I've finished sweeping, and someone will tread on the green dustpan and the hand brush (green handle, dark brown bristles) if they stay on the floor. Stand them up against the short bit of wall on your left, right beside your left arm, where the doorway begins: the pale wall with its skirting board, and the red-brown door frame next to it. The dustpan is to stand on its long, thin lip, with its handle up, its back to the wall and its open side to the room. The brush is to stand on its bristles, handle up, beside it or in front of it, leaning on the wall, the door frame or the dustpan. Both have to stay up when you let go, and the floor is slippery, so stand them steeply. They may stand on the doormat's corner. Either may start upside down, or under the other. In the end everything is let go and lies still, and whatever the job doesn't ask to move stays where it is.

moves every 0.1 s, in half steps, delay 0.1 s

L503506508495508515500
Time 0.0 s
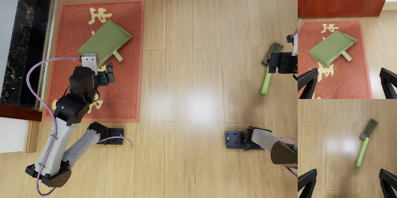C577 R604675317501589546600500498090 L433674322502554584600501497089

L506512517491514529500
L509514524487522539500
L509510529487526545500
L508502527490530547500
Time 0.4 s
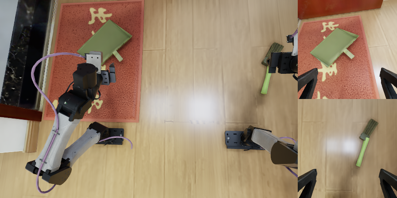C577 R604675317501589546600500498090 L434677325500560580599513490089

L506502523490532547500
L506498523490532547500
L508504527488532547500
L506508528487534545500
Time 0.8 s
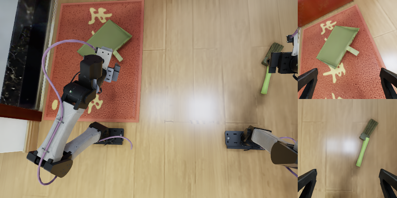C577 R604675317501589546600500498090 L436680329498566575591533473089

L503510526487534545500
L503510525487534545500
L503510526484536544500
L503512526484536544500
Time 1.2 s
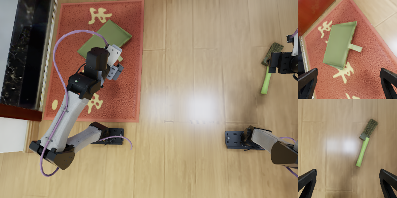C577 R604675317501589546600500498090 L437684333495572569576548455089

L502514527484536544500
L501516525484536542500
L499516526484538542500
L499516526483538540500
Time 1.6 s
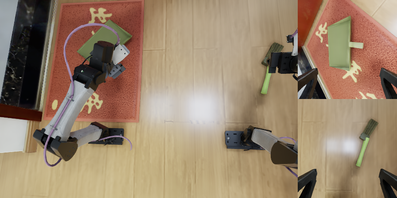C577 R604675317501589546600500498090 L439689338492578562552556436089

L499518526483538540500
L499520526480538539500
L499522526480540539500
L496524525480540539500
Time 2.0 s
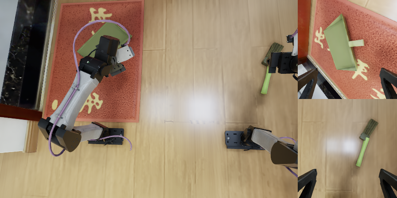C577 R604675317501589546600500498090 L441694342489582556528557423089

L496526523478540538500
L496526523478540538500
L496528523477542536500
L495530521477542536500
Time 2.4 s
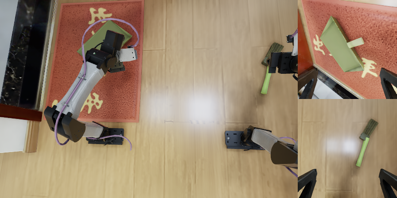C577 R604675317501589546600500498090 L442700345485586549502550413089

L494532519476542534500
L494532519475542535500
L494534517474544533500
L492536518474544533500
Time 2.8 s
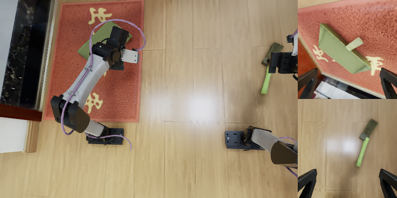C577 R604675317501589546600500498090 L443706349482589542477538410089

L490538514471544532500
L490540514471544532500
L492538512472542529500
L489526506479532523500
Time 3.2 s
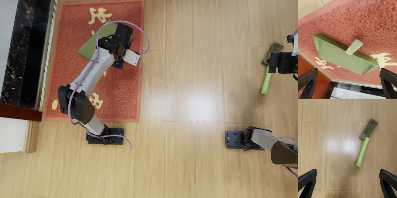C577 R604675317501589546600500498090 L443712351479591536457524413089

L489522504480528520500
L489518504481526518500
L489520504483524517500
L488522502482522515500
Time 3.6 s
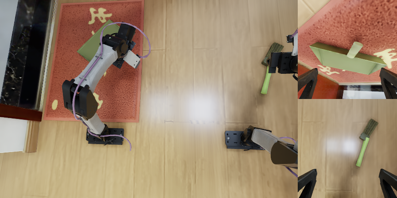C577 R604675317501589546600500498090 L444716353476592532442513420089

L487516499485516512500
L487514500485514512500
L489516500485514512500
L490518502483516513500
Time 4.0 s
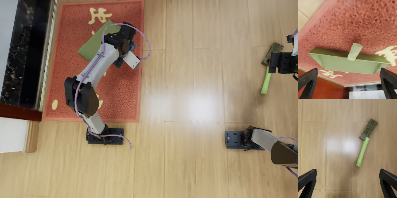C577 R604675317501589546600500498090 L444718353475592530435507424089

L489516498487512511500
L489510498490508508500
L488504496492504507500
L488504496492502507500
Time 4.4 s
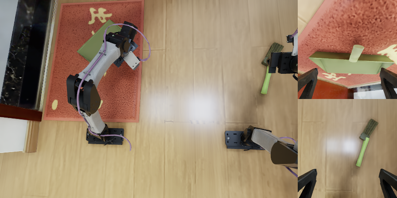C577 R604675317501589546600500498090 L444720354475592528431504427089

L488504496494500507500
L488504496494500507500
L490504495493500505500
L492502495
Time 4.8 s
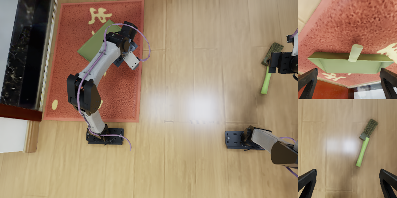C577 R604675317501589546600500498090 L443720354473592527431501428089

L497500497
hold
hold
hold
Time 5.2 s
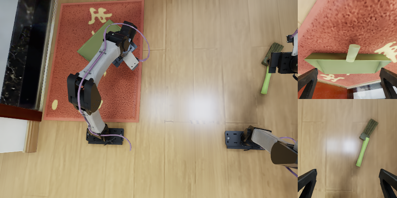C577 R604675317501589546600500498090 L442720353472593525431499428089

hold
L493528511
L487554522
L482574526
L483576523
L490566519
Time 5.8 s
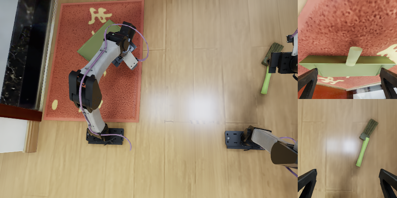C577 R604675317501589546600500498090 L440727356471593524432498427089

L495550521506502498500
L495542517505502496500
L495540515
L495536510
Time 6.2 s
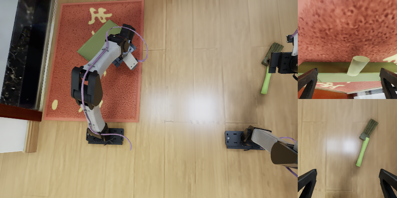C577 R604675317501589546600500498090 L438734359471592525431498427089

L498534507
L499534503
L499530498
L497530499
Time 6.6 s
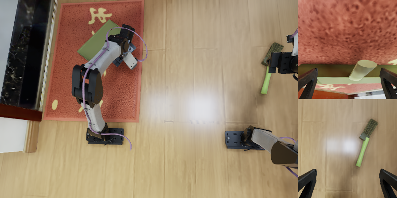C577 R604675317501589546600500498090 L437737361472592526431499428089

L497530499
L497526499
L499524496
L502518493
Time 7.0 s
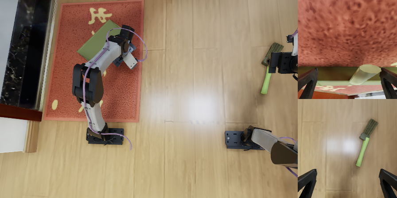C577 R604675317501589546600500498090 L437738361471592526431499428089

L502518493
L501518491
L501518491
L502514493
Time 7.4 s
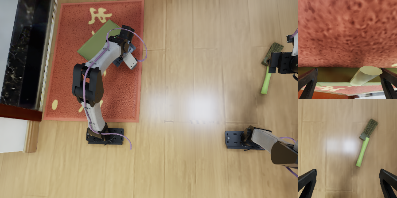C577 R604675317501589546600500498090 L437739361472592526431499428089

L503506497
hold
hold
hold
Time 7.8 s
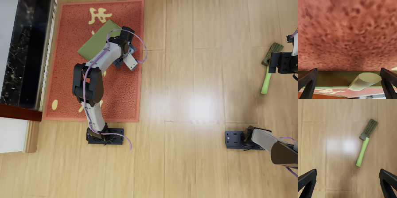C577 R604675317501589546600500498090 L437741361473593526431500428089

hold
hold
L503500503501502502460
L509502507501502502460
L510502509501504502460
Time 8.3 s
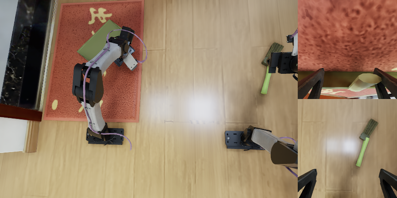C577 R604675317501589546600500498090 L437741360473593525431499428051

L516500513501504502460
L518496519503504501460
L519490523504504499476
L518490519504504499477
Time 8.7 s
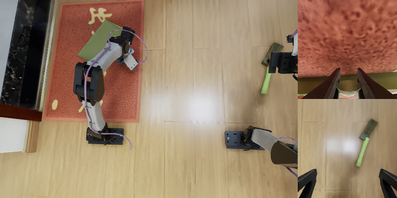C577 R604675317501589546600500498090 L437742361472593524431498428023

L516490515504504499477
L516490513
L516490513
L514490510
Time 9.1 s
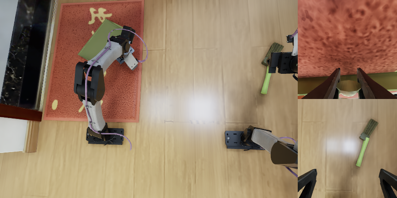C577 R604675317501589546600500498090 L438742362473593524430498428023

L512492508
L506492504
L500494504
L497496503
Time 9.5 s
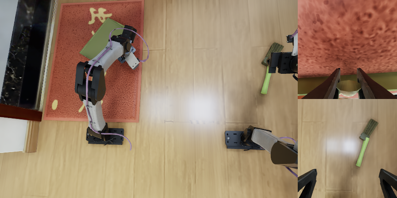C577 R604675317501589546600500498090 L440742362474593525429499430023

L497496503
L497496503
L497496503
L497496503
L497496503
L497496503
L496498501
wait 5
R500500500500500500465 L497468499
R500500500500500500465 L498438501501498502490
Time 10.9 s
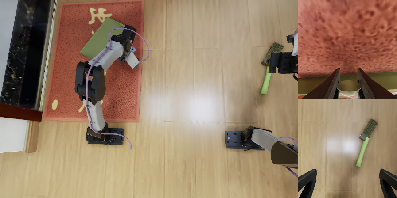C577 R604675317501589546600500498074 L440741363474593526429500429023

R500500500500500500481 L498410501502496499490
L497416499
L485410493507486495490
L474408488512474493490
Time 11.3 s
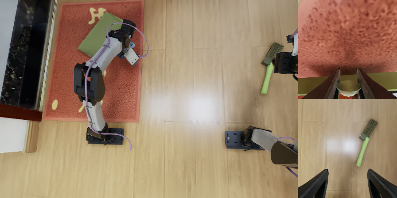C577 R604675317501589546600500498056 L440732365474592528429502429023

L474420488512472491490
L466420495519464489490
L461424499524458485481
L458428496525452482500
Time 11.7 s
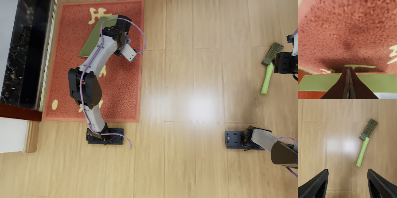C577 R604675317501589546600500498056 L437721365473591532438509422000

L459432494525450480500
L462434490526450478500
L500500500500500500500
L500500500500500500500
